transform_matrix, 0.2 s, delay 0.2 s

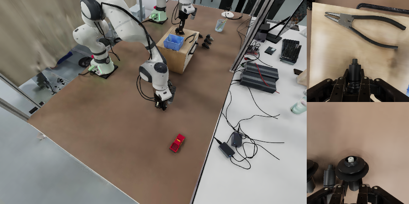R 601 -655 35, 0 0 -100, 22 -98 1, 26. L 472 -24 230, 0 0 -100, 20 -98 0, 27. Camera 845 -1142 858, -29 49 -82, 87 49 -2
right matrix: 0.976 0.219 0.004 0.601 0.219 -0.976 -0.005 -0.655 0.003 0.006 -1.000 0.035; gripper: 0.026
left matrix: 0.979 0.204 0.002 0.472 0.204 -0.979 -0.002 -0.024 0.002 0.003 -1.000 0.230; gripper: 0.027

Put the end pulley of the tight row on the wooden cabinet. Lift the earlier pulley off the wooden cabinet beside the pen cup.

right matrix: 0.936 0.353 0.003 0.589 0.353 -0.936 -0.002 -0.610 0.002 0.003 -1.000 0.164; gripper: 0.000
left matrix: 0.984 0.180 -0.003 0.482 0.180 -0.984 0.004 0.018 -0.003 -0.005 -1.000 0.284; gripper: 0.000
